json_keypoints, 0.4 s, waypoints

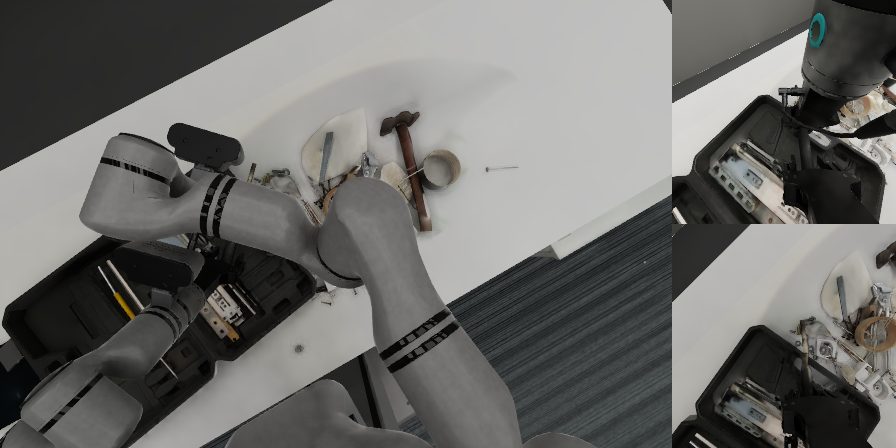R 376 -53 102, -3 3 -100, -70 -72 0, 22. L 329 -9 107, 30 -30 -91, -70 -72 0, 45. Camera 246 -192 706, 6 -5 -100, -49 -87 1
{"right": {"points": [380.1, -57.0, 222.0, 390.7, -37.9, 102.2, 361.3, -68.1, 102.2]}, "left": {"points": [292.7, 27.2, 215.9, 306.0, -32.1, 107.4, 351.7, 14.7, 107.1]}}

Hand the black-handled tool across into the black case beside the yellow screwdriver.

{"right": {"points": [380.1, -56.5, 222.1, 383.0, -45.2, 102.2, 369.1, -59.5, 102.2]}, "left": {"points": [296.3, 24.6, 207.8, 325.6, -18.5, 99.2, 339.6, -4.2, 99.1]}}
